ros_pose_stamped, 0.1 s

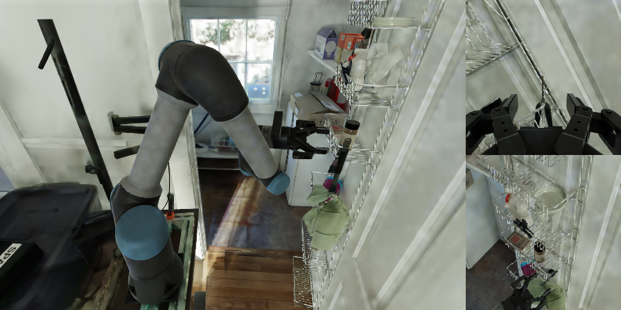R 515 223 320, 94 -34 8, -26 -84 -47, 62. Camera 196 -374 659, 5 84 -54, 100 -6 0
pose: {position: {x: 0.5145, y: 0.2229, z: 0.3196}, orientation: {x: -0.620, y: 0.276, z: -0.732, w: 0.055}}
gripper: {position: 0.0625}

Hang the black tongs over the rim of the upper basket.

pose: {position: {x: 0.5290, y: 0.2170, z: 0.3216}, orientation: {x: -0.623, y: 0.274, z: -0.730, w: 0.057}}
gripper: {position: 0.0336}
